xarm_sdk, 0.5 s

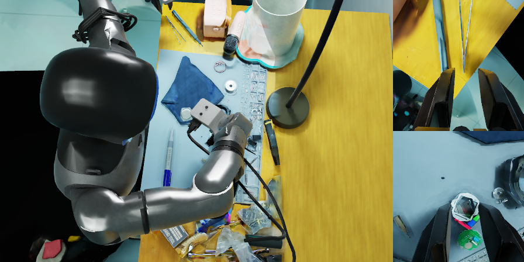R 198 86 16, -23 14 -96, 57 82 -1, 25. L 45 417 50, 20 -29 -94, -82 -57 0, 22. Camera 165 -155 915, -2 27 -96, 100 6 0
right.set_servo_cartesian([198.5, 86.0, 16.0, -179.3, -15.6, 145.3])
right.set_gripper_position(261)
left.set_servo_cartesian([45.4, 417.1, 49.6, 179.8, -20.7, -55.3])
left.set_gripper_position(231)

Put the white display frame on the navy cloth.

right.set_servo_cartesian([198.9, 88.1, 43.3, -179.8, -16.2, 145.3])
right.set_gripper_position(136)
left.set_servo_cartesian([45.6, 417.0, 49.7, 179.7, -20.8, -55.3])
left.set_gripper_position(239)
